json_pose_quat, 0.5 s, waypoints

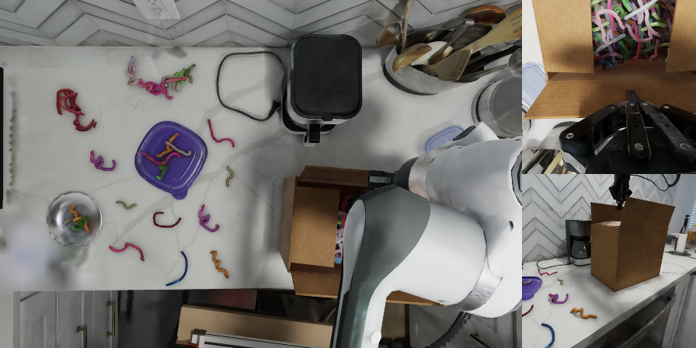R 584 -86 323, 0 0 -100, -6 100 0, 0. Camera 542 154 967, 3 -2 -100, 15 -99 3
{"arm": {"position": [0.584, -0.086, 0.323], "rotation": [0.000, -0.030, 1.000, 0.002], "gripper": 0.000}}

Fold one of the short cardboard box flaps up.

{"arm": {"position": [0.526, -0.091, 0.284], "rotation": [0.005, -0.031, 0.986, -0.161]}}
